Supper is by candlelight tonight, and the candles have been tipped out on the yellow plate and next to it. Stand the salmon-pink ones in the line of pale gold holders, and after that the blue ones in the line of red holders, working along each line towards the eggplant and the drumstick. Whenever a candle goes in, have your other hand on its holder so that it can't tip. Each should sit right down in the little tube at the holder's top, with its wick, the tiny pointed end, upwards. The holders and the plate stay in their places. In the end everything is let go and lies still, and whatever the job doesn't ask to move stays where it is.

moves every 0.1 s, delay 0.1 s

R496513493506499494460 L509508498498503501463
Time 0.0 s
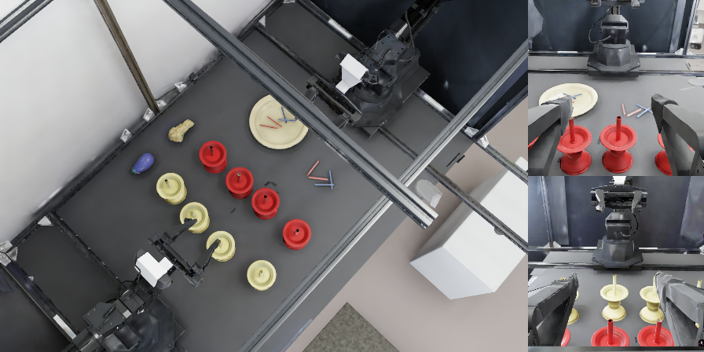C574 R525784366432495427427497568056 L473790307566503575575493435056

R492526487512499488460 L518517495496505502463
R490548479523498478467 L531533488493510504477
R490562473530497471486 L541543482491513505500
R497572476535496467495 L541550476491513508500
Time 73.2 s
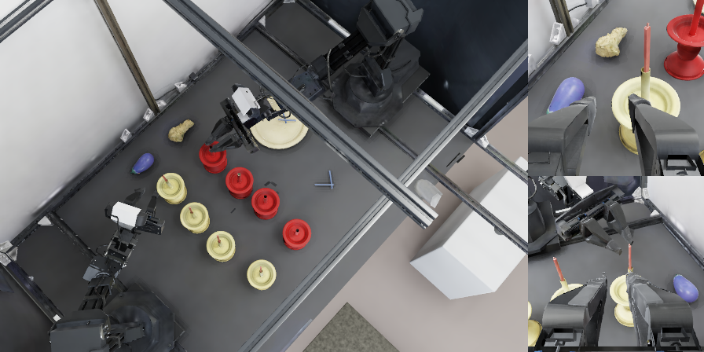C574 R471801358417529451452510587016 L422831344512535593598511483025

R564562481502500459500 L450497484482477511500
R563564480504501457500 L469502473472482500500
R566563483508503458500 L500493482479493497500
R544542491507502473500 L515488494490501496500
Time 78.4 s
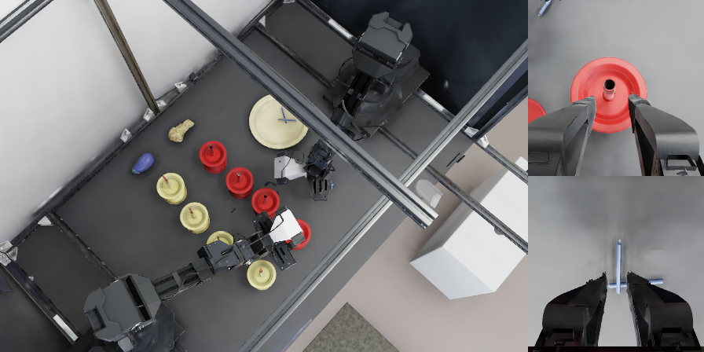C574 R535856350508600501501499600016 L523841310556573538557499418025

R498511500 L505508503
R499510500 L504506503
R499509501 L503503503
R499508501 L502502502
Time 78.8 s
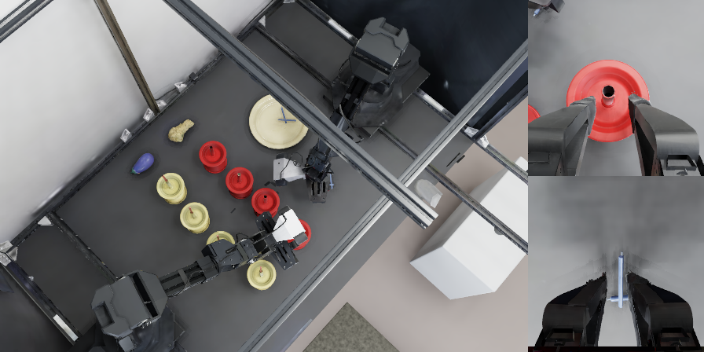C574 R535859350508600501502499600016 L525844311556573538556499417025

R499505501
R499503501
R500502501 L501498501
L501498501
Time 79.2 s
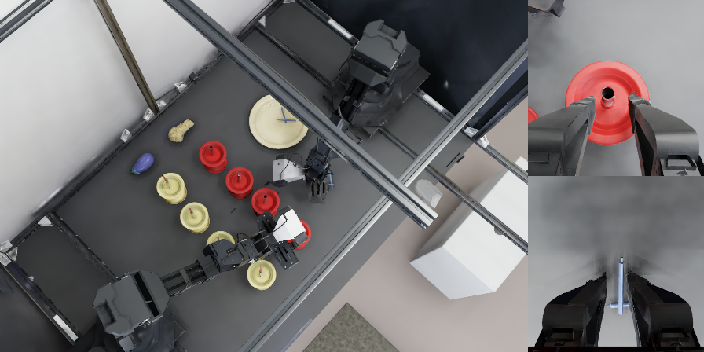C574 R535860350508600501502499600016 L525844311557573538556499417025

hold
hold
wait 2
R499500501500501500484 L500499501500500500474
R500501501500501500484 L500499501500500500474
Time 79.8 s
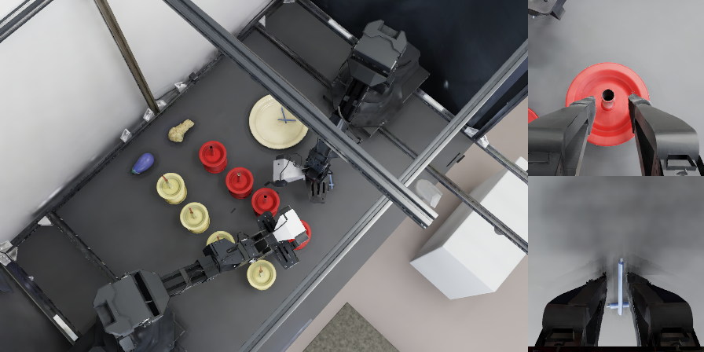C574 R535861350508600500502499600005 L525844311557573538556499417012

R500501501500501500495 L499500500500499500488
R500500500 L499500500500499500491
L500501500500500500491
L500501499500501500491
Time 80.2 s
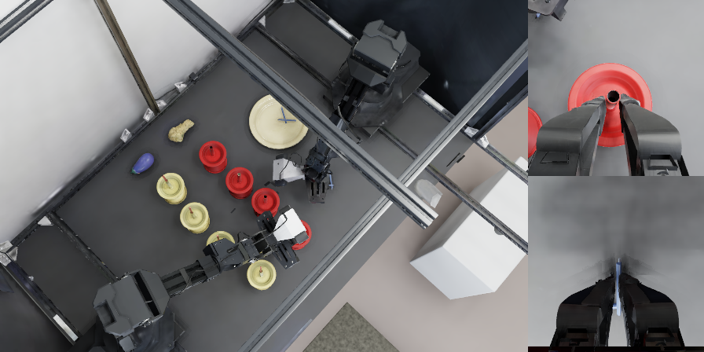C574 R535861350508600500502500600003 L525844312557573538557499418010

hold
hold
hold
hold
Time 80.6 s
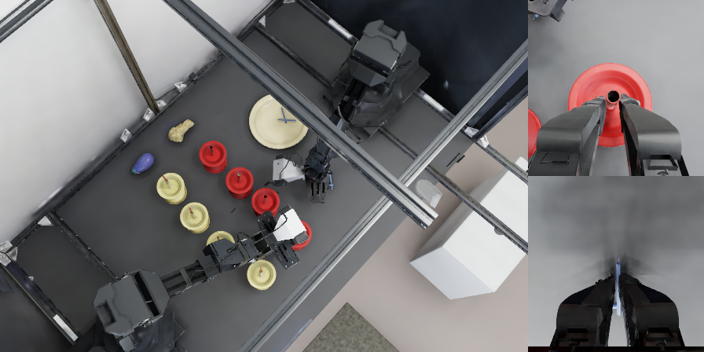C574 R535861350508600500502500600003 L525843312557573538556499417010

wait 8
R499489499
R499477498
R497461489494496504498
R493449479487492507498
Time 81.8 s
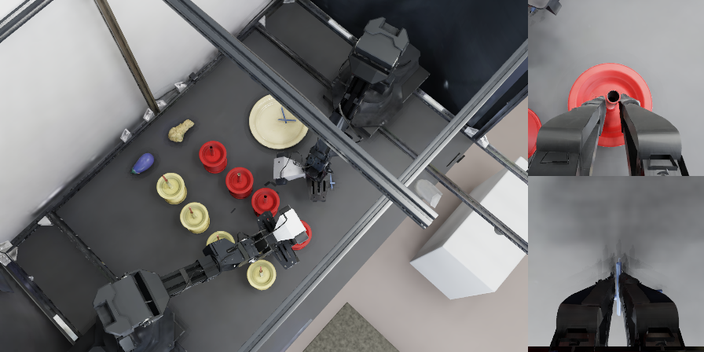C574 R535856351508600501502499600003 L525844311557573538556499417010

R490459461475483516498
R489472447467476523498
R490479444464474529498
R491479447465476532498
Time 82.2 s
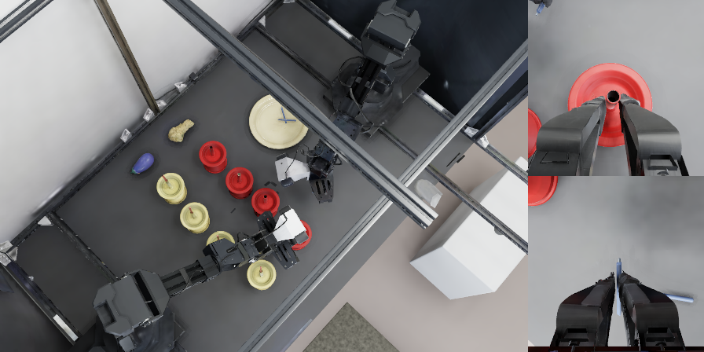C574 R532845337489594468474528592003 L525844311557573538556499417010

R490472455467479536498
R490465460468481539498
R492455470470483543498
R493449478472486545498
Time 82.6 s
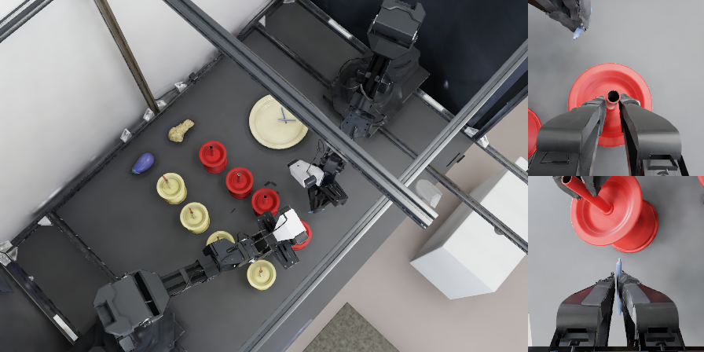C574 R530835325465563431436537567003 L525844311557573538556499417010

R493443490474493546498
R493439497475497547498
R490446493479500544498
R485455487481502540498
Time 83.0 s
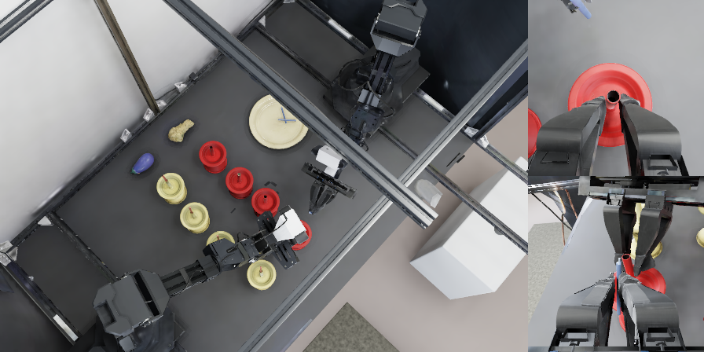C574 R528816323446510416417508555003 L525844311557573538556499417010

R482482478489502525498
R480499471494501511498
R482506474497500504498
R486504481
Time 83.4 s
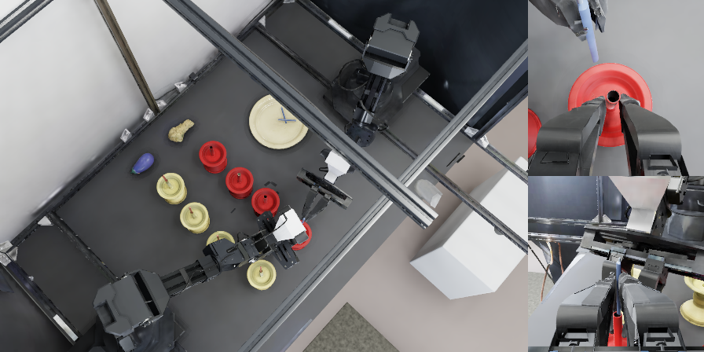C574 R523817316445498416416498555003 L525844311557573538556499417010

R492500488
R495497492
R497495494
R498494495
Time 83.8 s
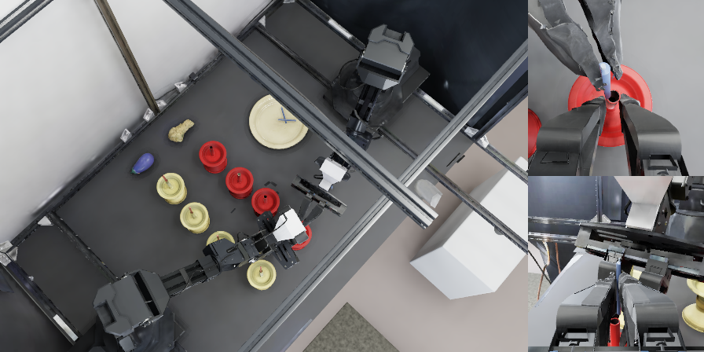C574 R521818314445497416416498555003 L525844311557573538556499417010

R499494496
R499494496
R499494496
R498496497
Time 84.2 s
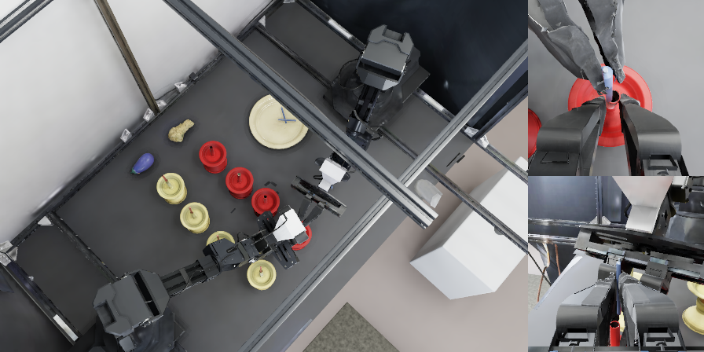C574 R521817313445496416416498555003 L525844311557573538556499417010

R499498499
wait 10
R502502501
R504504502501499499498
R506506503
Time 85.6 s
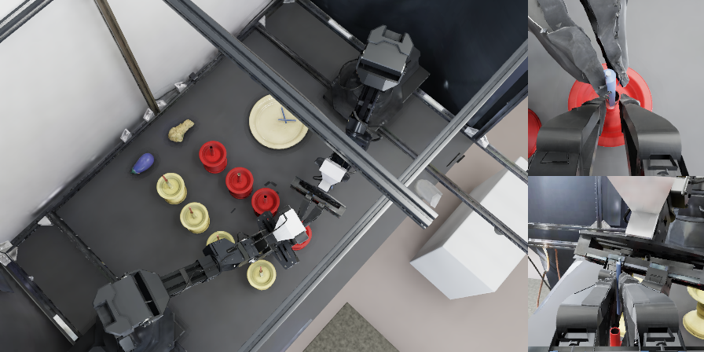C574 R521817313445495417417498555003 L525844311557573538556499417010

R505508503502499499498
R504510502503499499498
R504509502503499499498
R504507502
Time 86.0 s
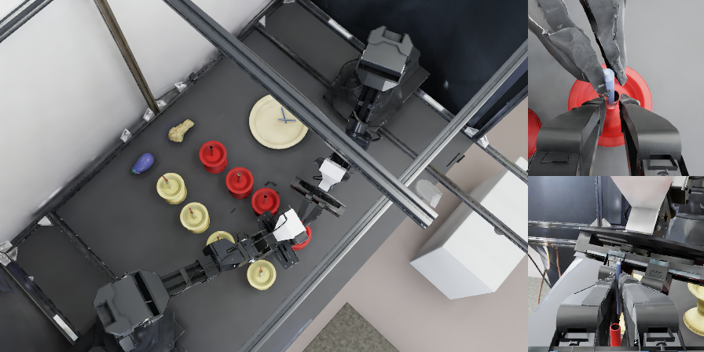C574 R521818313445496416416498555003 L525844311557573538556499417010

R504506502
R504505501
R504505502
R503504501
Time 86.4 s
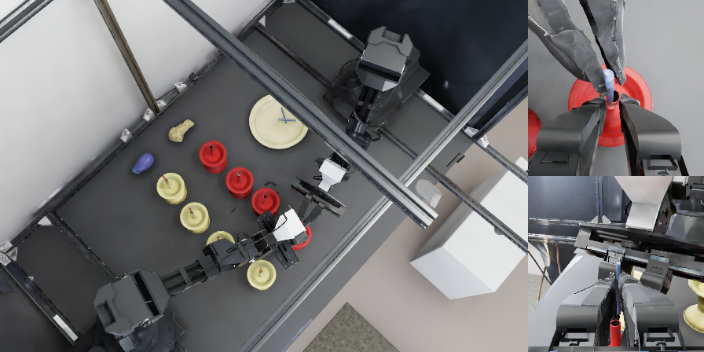C574 R521819313445497416416498555003 L525844311557573538556499417010

R502502500
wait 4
R500501500
R500503500501500499498
R500504500
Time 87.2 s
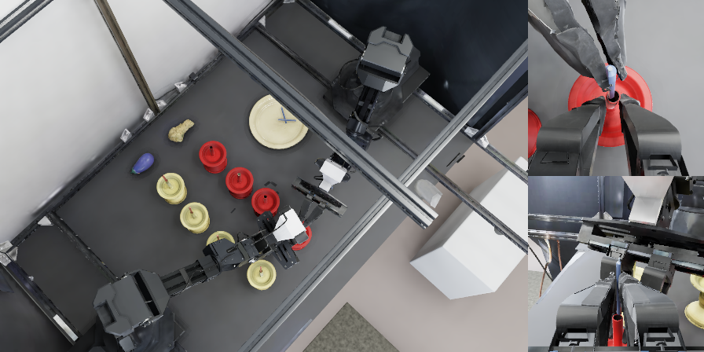C574 R522820313446498416416498554003 L525844311557573538556499417010

R500504500
R500505500501500500498
R500505500
R500504500
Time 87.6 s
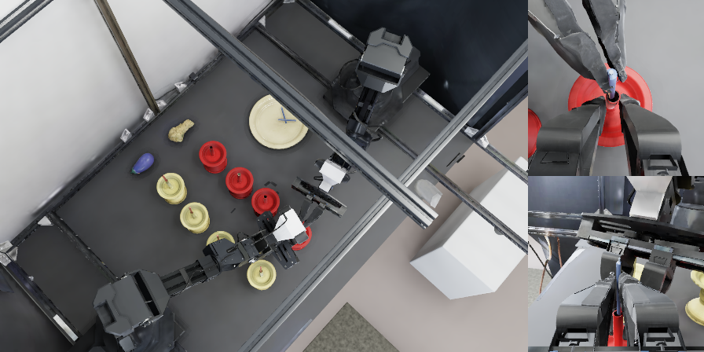C574 R522821313446499416416498554003 L525844312557573538557499418010

R500503500
hold
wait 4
R500504500
R500508500
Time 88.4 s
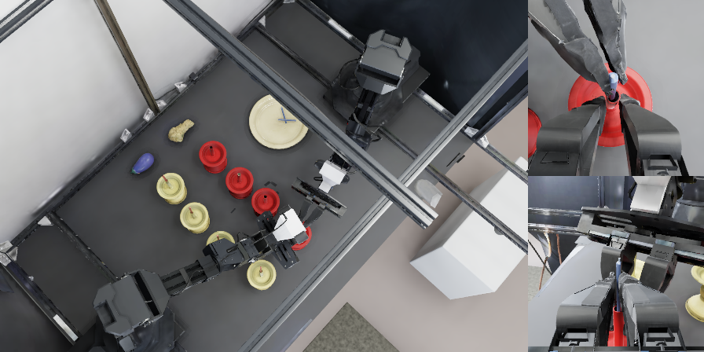C574 R522822313446500416416498554003 L525844312557573538557499418010

R499506500
R499506501
R500507500
R500507500
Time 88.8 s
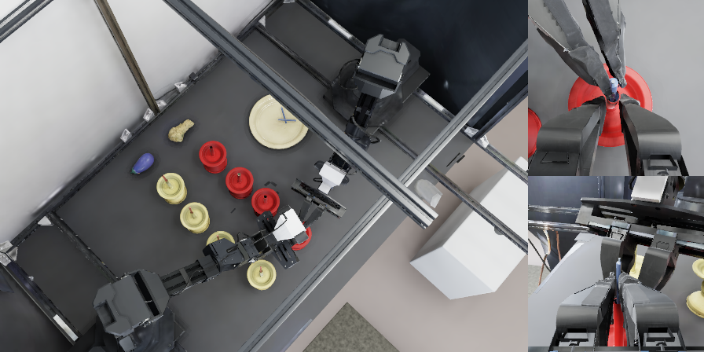C574 R522825313446500416416497554003 L525844312557573538557499418010

R500507500
R499507500
R499507500
R499505500
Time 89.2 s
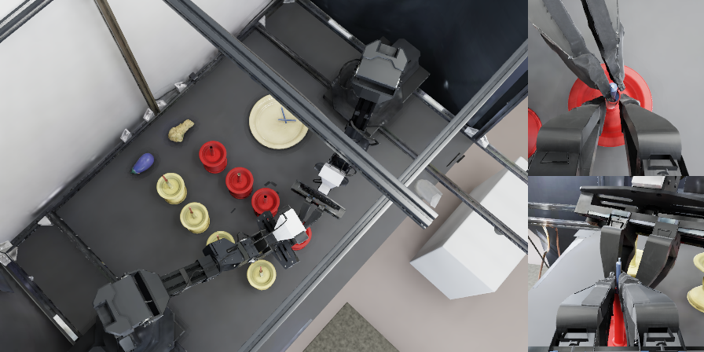C574 R522828313446500416416497554003 L525844312557573538557499418010

R499503500
hold
hold
hold
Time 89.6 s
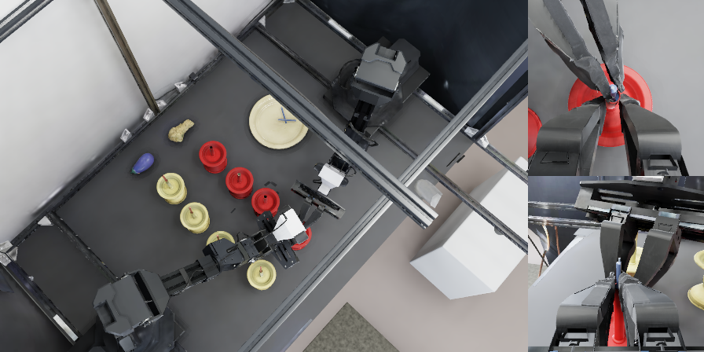C574 R522828313446500416416498554003 L525844312557573538557499418010

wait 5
R500499500500500500514
R500499500500500500514
R500500500500500500510
hold
hold
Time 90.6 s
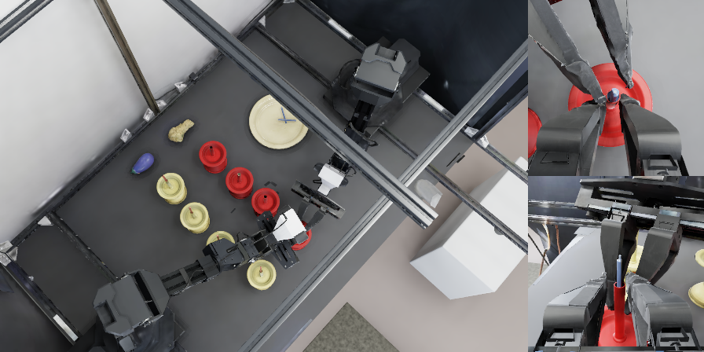C574 R522829313446500416416498554015 L525844312557573538557499418010

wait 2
R507495511 L500499501500499500517
R515492522 L500500500500500500517
R526505524511496495500 L498493499501500500513
R535522520523492491500 L496488498
R536542511537487487500 L493475496
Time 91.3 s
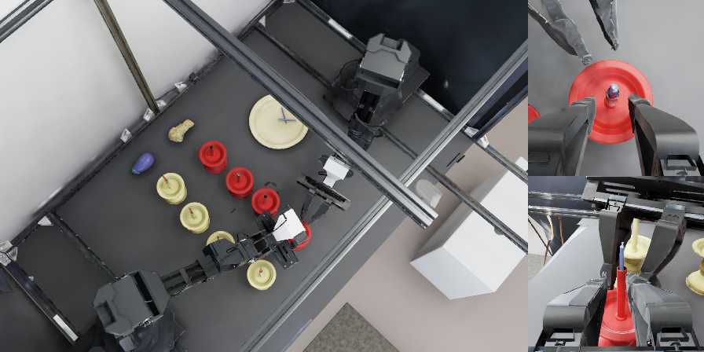C574 R529831320449513415414496551015 L524844311556574538557500418025

R535555504545484486500 L491465494
R531553510549482486500 L484464501501498497500
R529543515549481488500 L478468509502495496500
R523526530549482490500 L472477522503492495500
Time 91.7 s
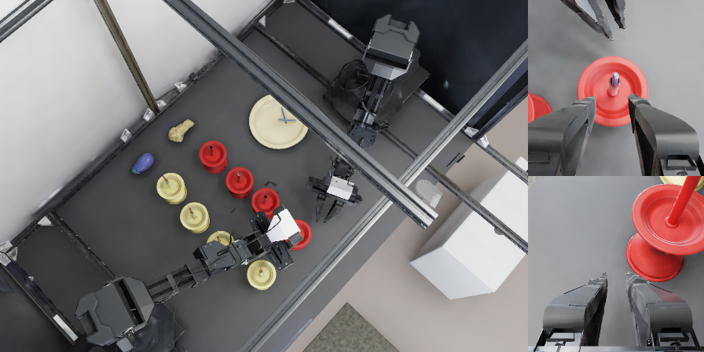C574 R541851325477573436403490523015 L518833311556572540559499419025

R518515542550482491500 L468484531504489495500
R512497555550484491500 L466489536505488494500
R508485564550485492500 L466492536505488493500
R504475560544488493500 L468498534505488493500
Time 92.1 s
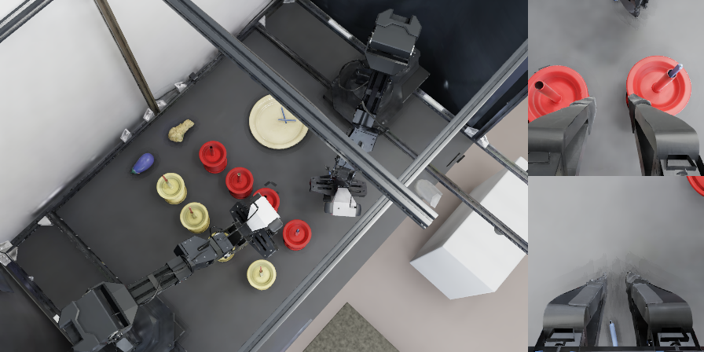C574 R546854341494598483400494500015 L508831322554568549568499427025

R501472553537491494500 L470503532505489494500
R498485531522495497500 L483510523504493496500
R497499513509498499500 L494516515502496498500
R498505501 L501516507
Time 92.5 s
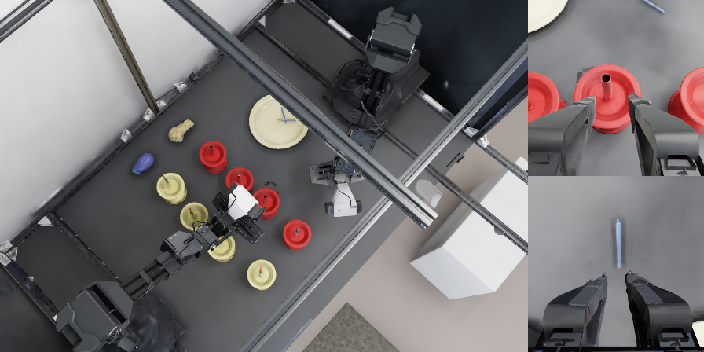C574 R547849354499599515400500491015 L501833331553563557575498434025

R498505499 L501514504
R499503500 L500508503
L500504503
L499503503
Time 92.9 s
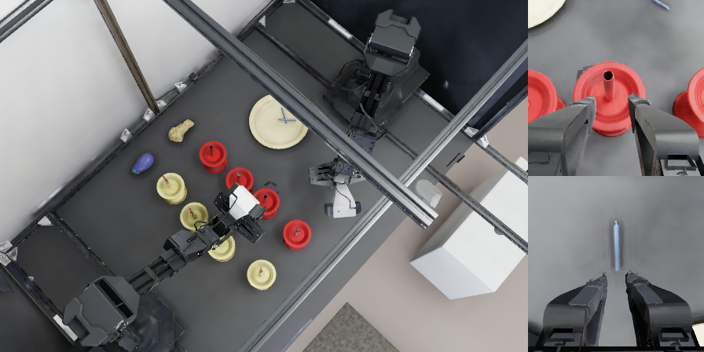C574 R547850354499599514400500491015 L501836332552563558575498434025

L499503503
L500502502
L500502502
L499501502
L499501502
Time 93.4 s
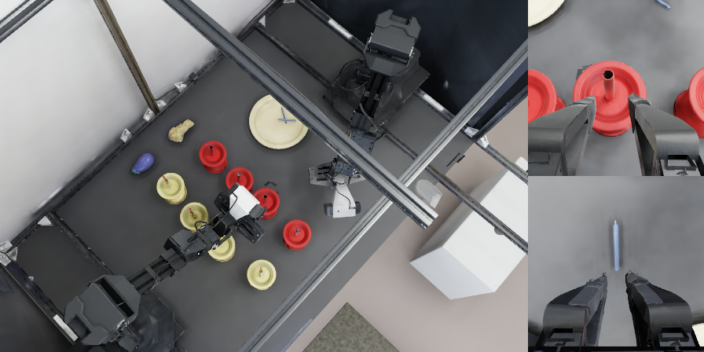C574 R547851354499599515400501491015 L501837332552563558575498434025

hold
hold
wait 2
R501505497 L502502501
R502510495 L504504503
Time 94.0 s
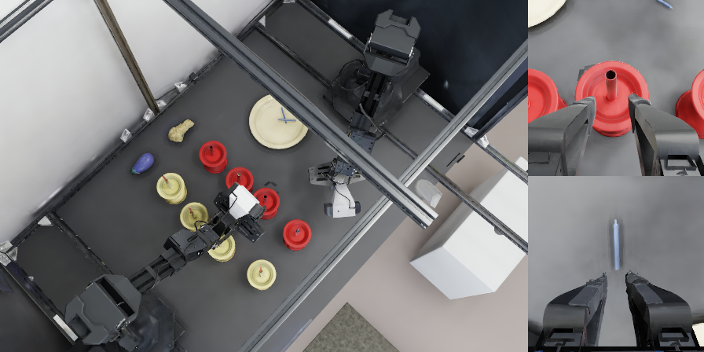C574 R547852354499599515400501491015 L501838332552563558575499434025

R503513492500499500500 L506507505
R503514491 L507507507
R504513492 L509505509
R502511492 L510504510
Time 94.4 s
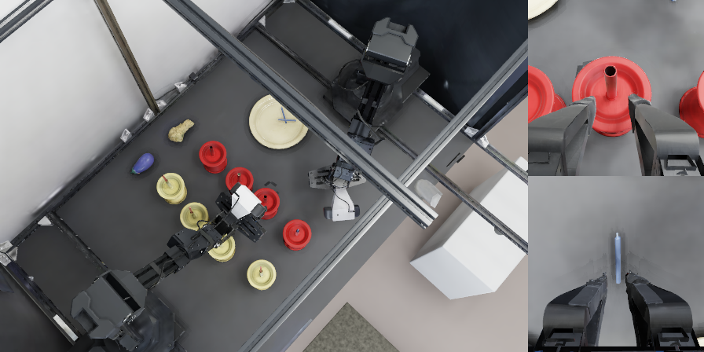C574 R547857353500599516400502490015 L502842334551564557575499434025

R502510494 L509502508
R501509495 L508500507
R501507496 L506498506
R502506498 L505497505
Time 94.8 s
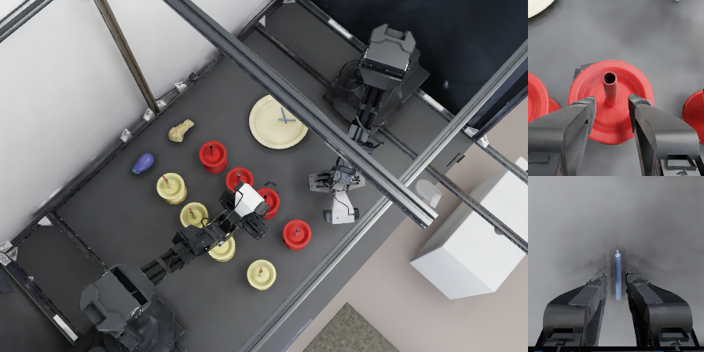C574 R547860352500599516400501490015 L504844335551564557575499434025

R502505498 L505495505
R502504498 L504494504
R502502500 L504494504
L504494504
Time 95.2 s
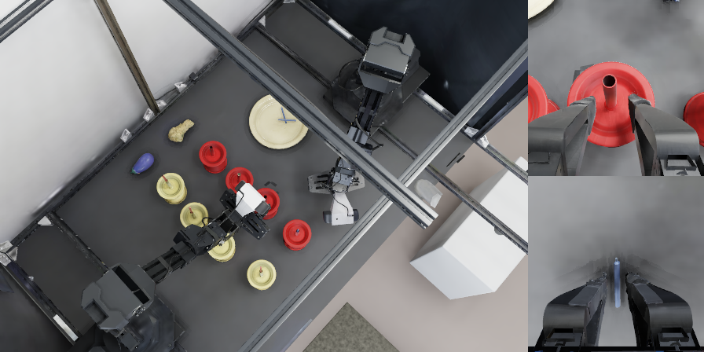C574 R547861351500599515400501490015 L504844335552564557575499434025

L503494503
L502496502
L502497502
L501497501
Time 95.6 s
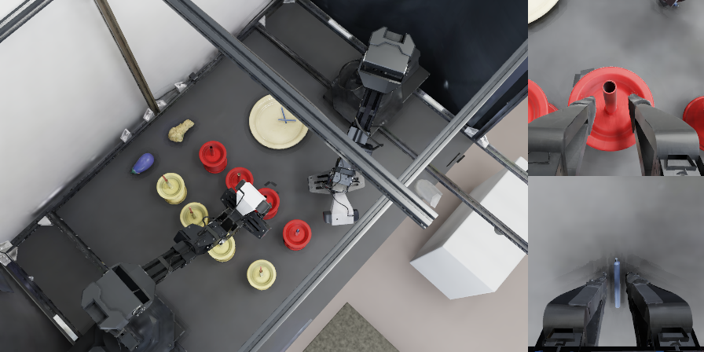C574 R547861351499599515400501490015 L505843336552563558575499434025

hold
hold
hold
R501500500500499500485 L500500500500500500474
R501500500500499500484 L500500500500500500474
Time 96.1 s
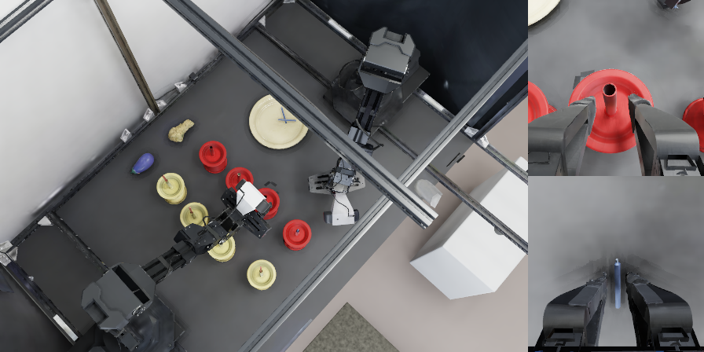C574 R547861351499599515401500490004 L505843336552563558575498434011

R501500500500499500495 L500500500500500500488
L500500500500500500491
L500500500500500500491
L500500500500500500491
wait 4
R500488500
R499477499
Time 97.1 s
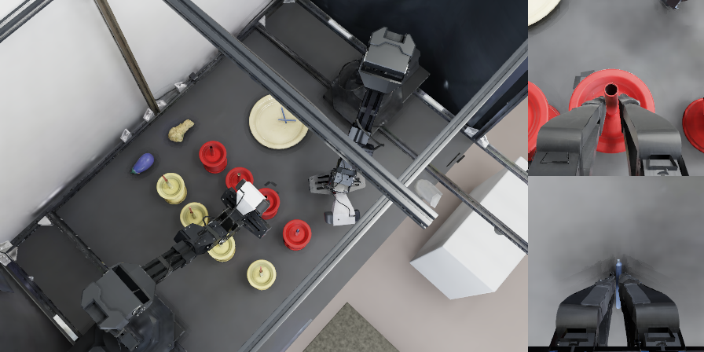C574 R548860352499599516401501489003 L505843336552563558575498434010

R494458492492504502497
R487445484483507504497
R474451472468514508498
R463463466457520511497
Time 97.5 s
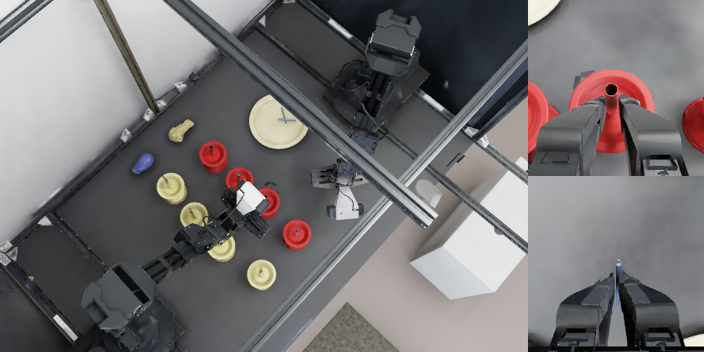C574 R546846348496600499400496495003 L505843336552563558575498434010

R456468469451524513497
R454466474450524514497
R452457484450524516497
R451449492450524516497
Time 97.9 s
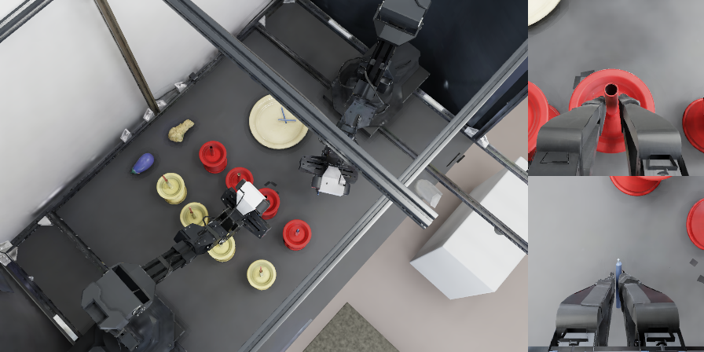C574 R530833339469576443407486533003 L505843336552563558575498434010

R451440504450524518497
R451435513450524519497
R449446510457520518497
R448459504463517517497
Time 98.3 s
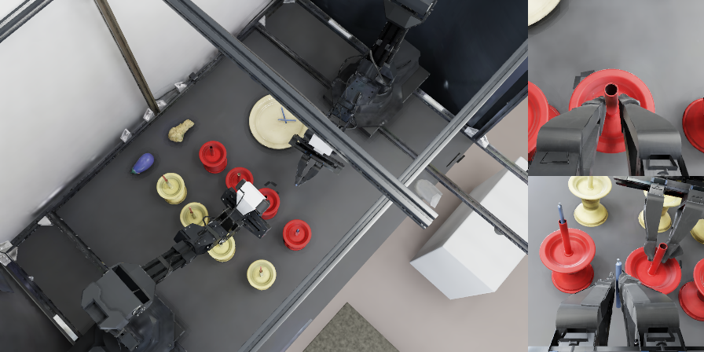C574 R514814342439526425421495562003 L505843336552563558575498434010

R456487492478510510497
R465510483490505505497
R475514481497502502497
R481509485
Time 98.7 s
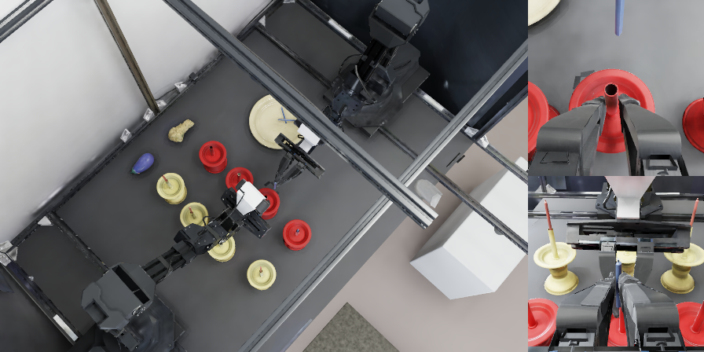C574 R505816338434514426425498566003 L505843336552563558575498434010

R486503491
R490499494
R492496497
R492495498
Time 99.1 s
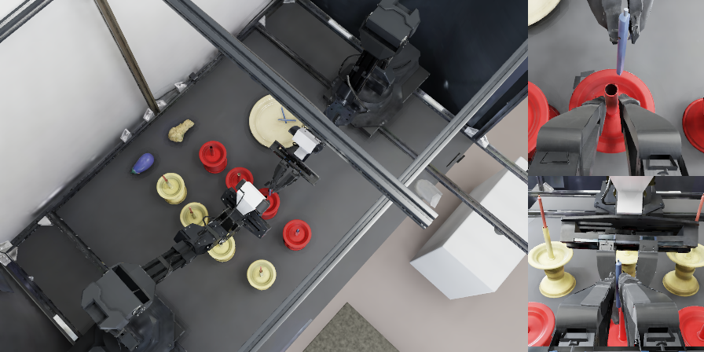C574 R504818336434514426425498567003 L505843336552563558575498434010

R493495498
R493495498
R493495499
R494497500
R497498500
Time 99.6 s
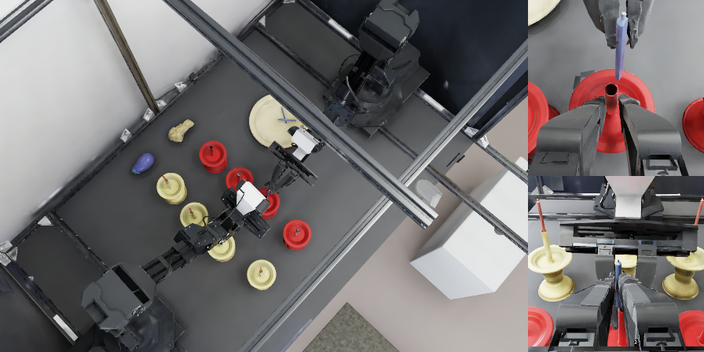C574 R502818336433512426426498567003 L505843336552563558575498434010

R498499500
R499500500
R499500500
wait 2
R499502501
R498504501
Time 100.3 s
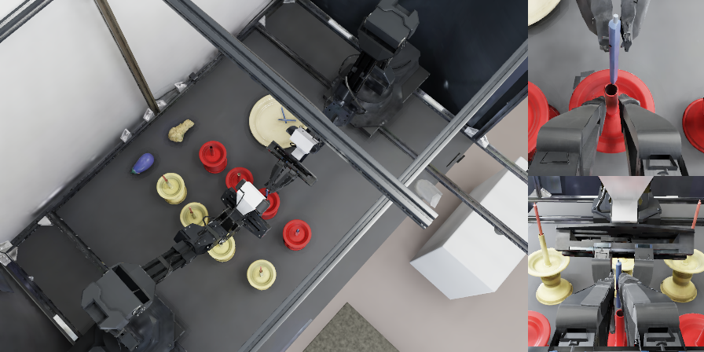C574 R502817336433512427426498567003 L505843336552563558575498434010

R498505501
R499506500
R500504500
hold
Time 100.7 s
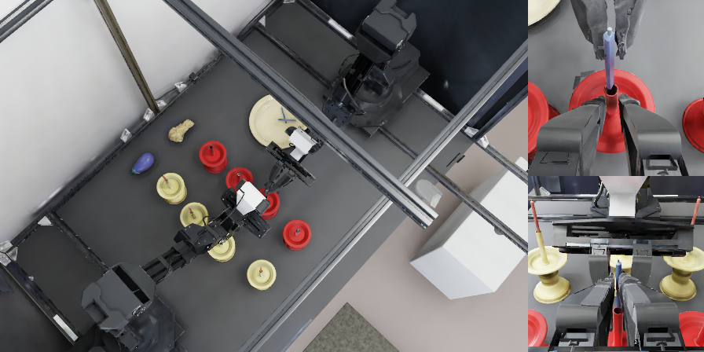C574 R501819336433512427426498567003 L505843336552563558575498434010

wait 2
R501502501501500499497
R501503501
R501504500502500498497
R500505500
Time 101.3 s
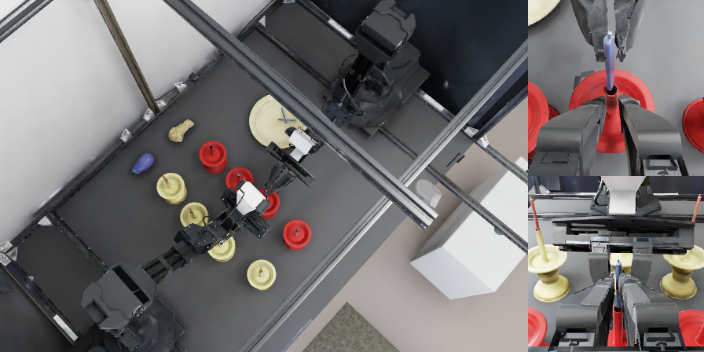C574 R501820336433513427426498567003 L505843336552563558575498434010

R500506500
R500507500
R500505500
R500502500
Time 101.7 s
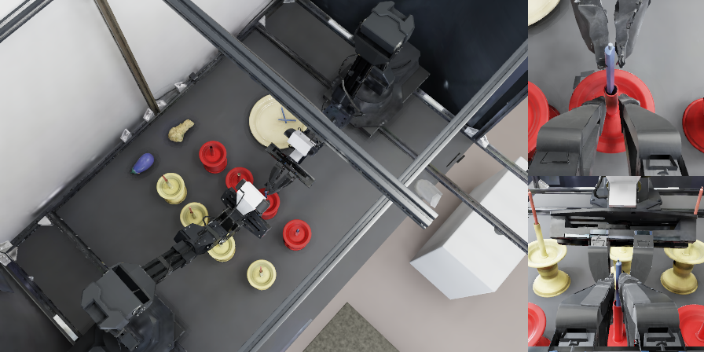C574 R501821336433514427426498567003 L505843336552563558575498434010

hold
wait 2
R501504501
R501508501
R501508501
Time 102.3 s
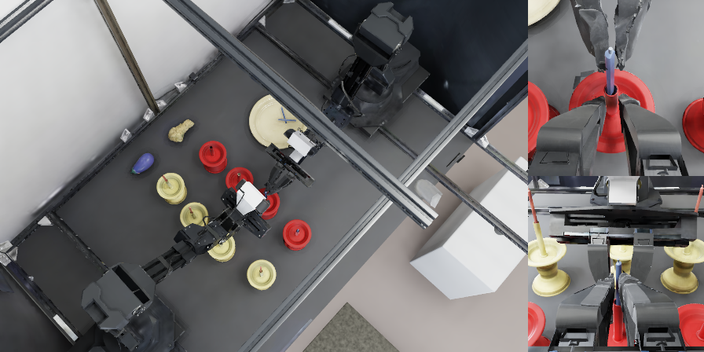C574 R501822336433514427426498567003 L505843336552563558575498434010

R501509501
R501510502
R502511502
R502510501
